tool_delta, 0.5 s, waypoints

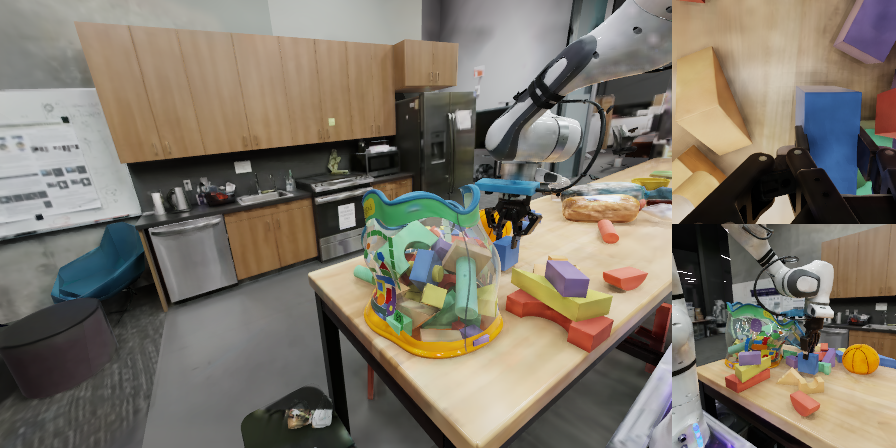R 441 321 694, -15 98 -10, -55 0 83, 36. Camera 400, -3 30 95, 100 10 0

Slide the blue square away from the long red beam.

R516493516500500500464
